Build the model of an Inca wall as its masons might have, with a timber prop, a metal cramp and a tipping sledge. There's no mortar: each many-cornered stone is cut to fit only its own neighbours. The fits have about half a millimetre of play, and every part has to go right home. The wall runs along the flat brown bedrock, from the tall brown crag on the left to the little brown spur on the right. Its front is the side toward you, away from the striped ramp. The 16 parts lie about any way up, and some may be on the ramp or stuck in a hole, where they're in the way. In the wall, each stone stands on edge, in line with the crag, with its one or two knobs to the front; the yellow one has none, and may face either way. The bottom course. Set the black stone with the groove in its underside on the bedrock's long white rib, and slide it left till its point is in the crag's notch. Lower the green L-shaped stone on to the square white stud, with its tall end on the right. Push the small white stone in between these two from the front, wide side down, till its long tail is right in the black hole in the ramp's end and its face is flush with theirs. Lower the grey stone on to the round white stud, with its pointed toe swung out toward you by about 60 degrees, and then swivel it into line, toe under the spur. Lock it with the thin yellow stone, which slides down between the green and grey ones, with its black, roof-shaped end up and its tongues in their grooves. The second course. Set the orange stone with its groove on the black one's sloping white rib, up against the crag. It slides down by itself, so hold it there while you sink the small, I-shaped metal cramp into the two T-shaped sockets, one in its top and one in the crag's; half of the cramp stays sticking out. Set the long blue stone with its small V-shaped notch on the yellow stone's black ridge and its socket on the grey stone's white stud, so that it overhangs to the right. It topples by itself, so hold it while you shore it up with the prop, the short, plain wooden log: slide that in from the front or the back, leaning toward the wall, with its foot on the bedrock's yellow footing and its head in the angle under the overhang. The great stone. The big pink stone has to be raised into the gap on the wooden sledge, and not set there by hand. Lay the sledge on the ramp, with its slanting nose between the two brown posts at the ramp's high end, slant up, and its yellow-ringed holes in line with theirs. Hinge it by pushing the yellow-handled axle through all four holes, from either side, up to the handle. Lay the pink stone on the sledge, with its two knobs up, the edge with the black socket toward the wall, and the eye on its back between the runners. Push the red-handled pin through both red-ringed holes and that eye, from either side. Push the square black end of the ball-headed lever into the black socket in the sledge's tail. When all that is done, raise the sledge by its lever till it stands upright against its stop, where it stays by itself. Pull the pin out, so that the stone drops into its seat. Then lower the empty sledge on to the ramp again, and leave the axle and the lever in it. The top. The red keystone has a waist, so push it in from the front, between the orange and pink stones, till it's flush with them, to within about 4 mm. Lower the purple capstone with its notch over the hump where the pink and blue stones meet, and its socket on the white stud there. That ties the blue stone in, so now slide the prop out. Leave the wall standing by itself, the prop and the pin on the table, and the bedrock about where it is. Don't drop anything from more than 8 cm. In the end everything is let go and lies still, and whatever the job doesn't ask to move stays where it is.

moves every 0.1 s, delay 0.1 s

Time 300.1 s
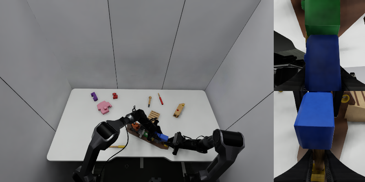C550 R552732334424556532539501592013 L544722335566567466546500589030

R511500520501507500490 L501503499502501503490
R510500517501506499490 L501502499
R506500509500504499490 L501502500
hold
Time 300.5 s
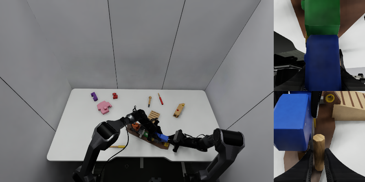C550 R555732339426556537544499590013 L545722335565568466547499588030

R500499498
R499499498
R499499498
R499499498
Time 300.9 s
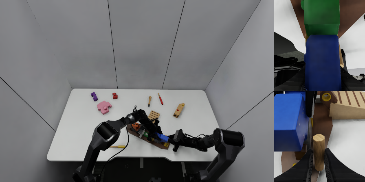C550 R555732339427557538546500589013 L545722335564569466547499588030

R499499498
R499499498
R499500498
R499500498
R499500498
R499500497 L499500500499499499490
R499500497 L499499500
R499500498 L499498500498499497490
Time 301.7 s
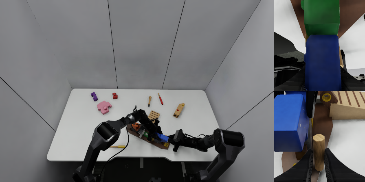C550 R555732339427557538546500589013 L545722335564569466547499588030

L499497501498499497490
R499499498 L498498501498499497490
R498499497 L499498501
R497500496 L499498501
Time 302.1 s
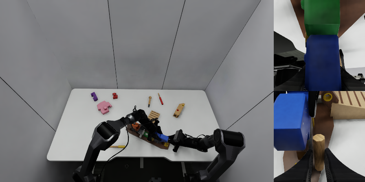C550 R555732338427557537546500589013 L545722335565568466547500588030

R497500495 L499498501
R497500495 L499498501
R497499495
R496499495
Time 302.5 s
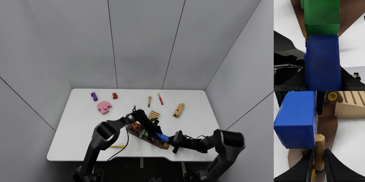C550 R554732337427557537545500589013 L545722335566567466546500589030

R495499494
R495500492
R494500490
R495500492
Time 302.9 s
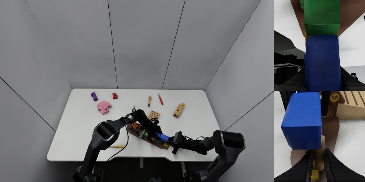C550 R553732335427557538546500589013 L545722335566567466546500589030

R497501494499500497490
R497502495498500495490
R498502497498501495490 L500501500501500501490
R498502498498501498490 L500502500501500502490
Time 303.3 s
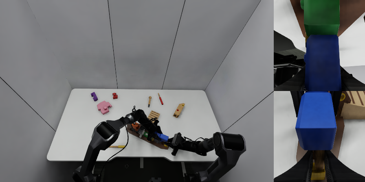C550 R552732333429559537545498589013 L545722335566567466546499589030

R499502498 L501503499501500503490
R499502498 L501503499502500503490
R499502499 L501503499501500503490
R499502499 L501502499
